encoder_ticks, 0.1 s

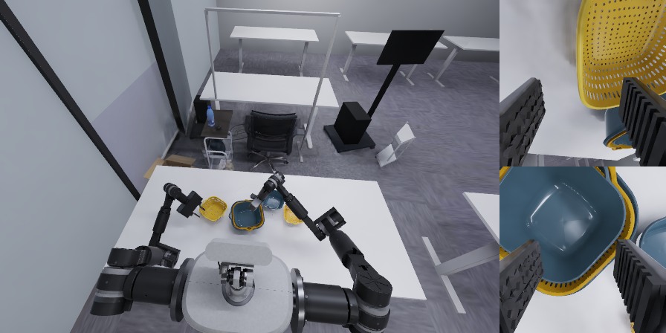R joints -38 91 45 -85 38 104 -3, 518 -29 202, 20 21 -96, 83 -56 5, 44. L joints -107 -85 103 -112 -39 115 -89, 478 315 118, 1 -46 -89, 83 -49 26, 44. Camera -118 -30 1270, 66 5 -75, 9 -100 2
1617,3079,2562,1085,2476,3231,2019,44,832,1076,3220,772,1605,3357,1033,44

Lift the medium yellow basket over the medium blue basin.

1598,3111,2698,1142,2441,3312,2160,44,832,1076,3220,772,1605,3357,1033,44
